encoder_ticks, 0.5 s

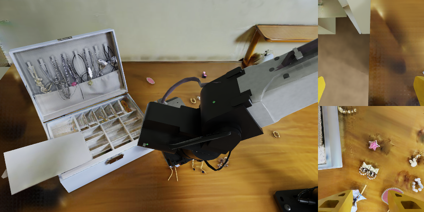R joints 78 99 56 -37 31 53, 148 -102 44, 54 5 -84, 33 -93 16, 36. L joints 13 77 98 -84 7 12, 270 445 304, 46 -1 -89, 0 -100 1, 94. Camera -119 -15 453, 69 -10 -71, -9 -99 4
2935,3169,2686,1627,2405,2653,36,2201,2919,3158,1087,2127,2182,94

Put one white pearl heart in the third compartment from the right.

2856,3085,2694,1559,2273,2395,37,2201,2919,3158,1087,2127,2182,94
